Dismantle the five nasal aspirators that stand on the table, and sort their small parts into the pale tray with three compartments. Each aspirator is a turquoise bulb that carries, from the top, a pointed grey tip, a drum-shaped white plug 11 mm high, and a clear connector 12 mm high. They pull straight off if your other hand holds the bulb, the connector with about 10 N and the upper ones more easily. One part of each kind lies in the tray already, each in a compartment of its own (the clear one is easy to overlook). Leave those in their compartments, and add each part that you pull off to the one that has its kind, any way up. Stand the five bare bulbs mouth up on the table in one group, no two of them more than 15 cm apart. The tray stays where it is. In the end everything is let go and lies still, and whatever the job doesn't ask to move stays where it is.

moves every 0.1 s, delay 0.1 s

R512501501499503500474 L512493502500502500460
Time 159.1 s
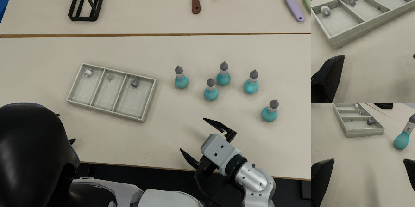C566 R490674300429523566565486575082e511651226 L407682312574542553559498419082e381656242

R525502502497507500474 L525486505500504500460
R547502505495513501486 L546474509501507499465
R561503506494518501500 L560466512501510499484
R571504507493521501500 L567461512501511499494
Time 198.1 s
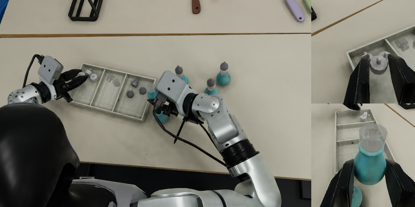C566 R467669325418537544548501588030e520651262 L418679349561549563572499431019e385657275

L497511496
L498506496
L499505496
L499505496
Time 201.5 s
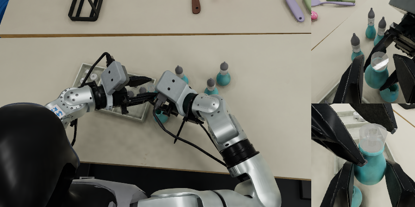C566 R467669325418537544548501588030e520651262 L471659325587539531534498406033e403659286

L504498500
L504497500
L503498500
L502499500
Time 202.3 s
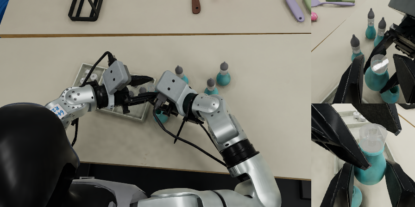C566 R467669325418537544548501588030e520651262 L472659326587539531534499406033e403658287

L500500500500500500467
L500500500500500500481
L500500500500500500482
L500500500500500500482
hold
L500494500
L500488500
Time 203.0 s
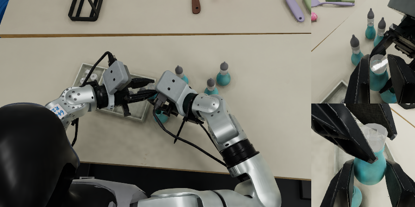C566 R467669325418537545548501588030e520651262 L472659326587539530533499406019e404658287

L499481500
L500476501
R502504499 L500475501502500498490
R503506499497502499490 L502476501503500497490
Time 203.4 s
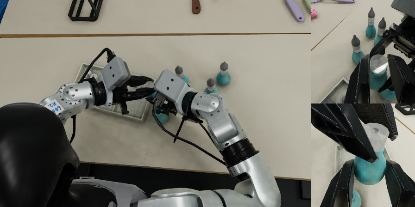C566 R466667326417533544546498589030e520651262 L471656326585544530535497406019e405656290

R503508499497502499490 L502478501505501496490
R504509499496502499490 L503481501505501495490
R502504500 L503487500504501496490
R496492502504499501490 L501497498
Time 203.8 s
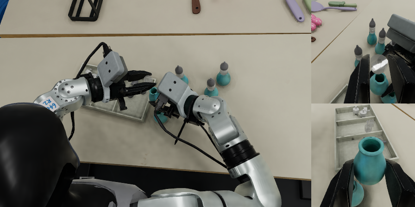C566 R468671325419538544549503587031e520651262 L472651326586540531534500406019e406655292

R497493502504499501490 L500498499
R497494501
R498496500
R499498500
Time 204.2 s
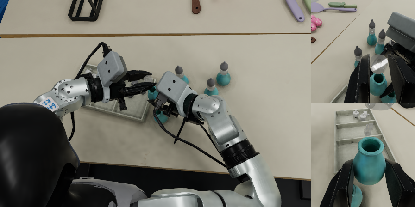C566 R467670325418537545549501587031e520651262 L472650326586539532534500406019e407655292

hold
hold
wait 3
R497500486500498500490 L486501501
R495500472500496500490 L472502503499499501490
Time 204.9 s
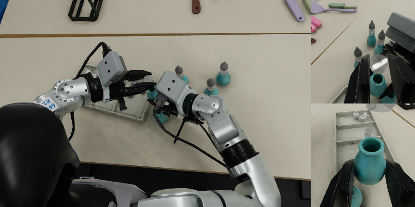C566 R467669325418536545548501588030e520651261 L472650326587539531534500406019e405655291

R490498453500494500490 L457514510499495502490
R487495443501492500490 L451526517498492503490
R486507450501493501490 L449534522499489503490
R489520463502494501490 L448537527499487503490
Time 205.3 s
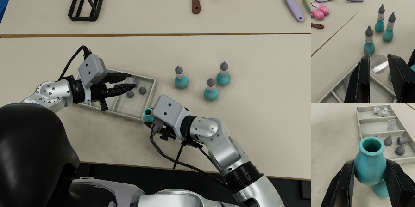C566 R463671307415537538541502591030e522651250 L455658331583543536541498409019e394656285

R494533482502497500490 L448539527499487503490
R497541490 L446540528499486504490
R499537495 L456541522499489505490
R499532494 L466541517498491504490
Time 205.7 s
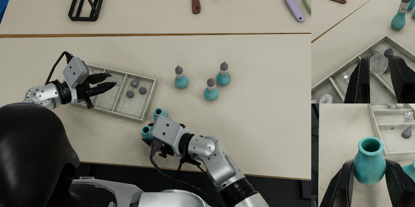C566 R462682303415536538540499592031e519653245 L439672340575547547554498416019e388657278

R499519494 L481534509499495504490
R499510495 L491529503498498503490
R498504495 L496517499
R498503495 L497510499
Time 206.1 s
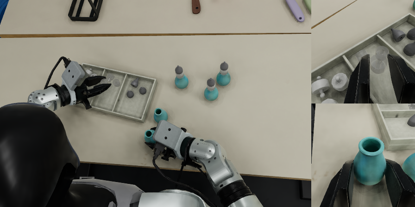C566 R462685303415536537540499592030e517655245 L435680342572548549557499418019e388658276

R498504495 L497506498
R498503495 L497505499
R499503496 L497505499
R499502497 L497505498
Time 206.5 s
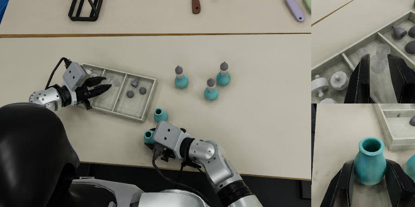C566 R461686303414536537539500592030e517655245 L435681342572549549557499418019e388658276

R500501498 L498504499
L499502499
hold
hold
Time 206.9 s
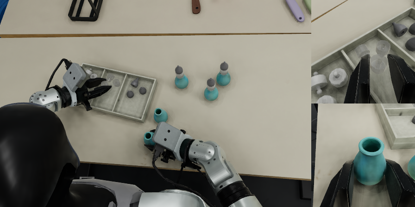C566 R461686302414537536539500592030e517655244 L434682342572550549557499418019e388659276

hold
R500500500500500500521 L499500500500500500515
R500500500500500500521 L500500500500500500515
R500500500500500500517 L500499500500500500512
R500499500
R511492496 L502486497501501500500
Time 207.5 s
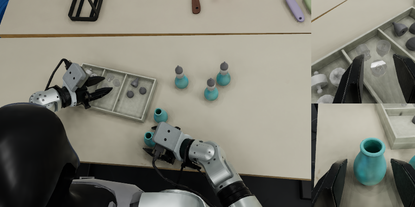C566 R461686302414537536539500592050e518653243 L434682342571550549557499418033e388658276

R522485492 L505473494501502499500
R536476496501508501500 L523460484502506497500
R542472502502517502500 L541454476503510495500
R540478515503529502506 L554450471504513494500
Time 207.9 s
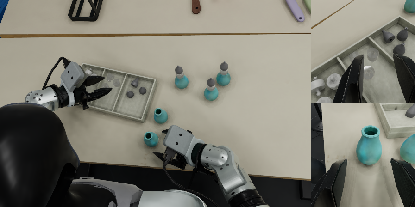C566 R472682298418539541546503589050e520649238 L440673337575549545552499415033e388658277

R534485525503536502506 L557451470504514494500
R530490530503540501500 L553458470503513495500
R531495527501541500500 L547464472502512496500
R532497526500542499500 L533475479501508497500
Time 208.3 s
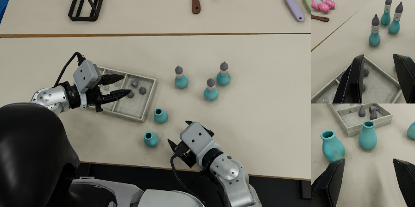C566 R484678306445536575580500559055e517647229 L458656327584540535539499408033e394657283

R531498524500542500500 L524483485500507498500
R531499522499541500500 L512492493500503500500
R530500521499541500500 L507495497
R527505521499536499500 L504497498
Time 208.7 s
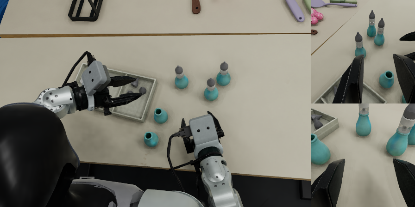C566 R496677315489535593599500511055e510654229 L463653323586540532535498406033e399657287

R523510520498532499500 L504496499
R516516516497519498500 L504496499
R509521512497509499500 L503497500
R504516505498502499500 L501499500
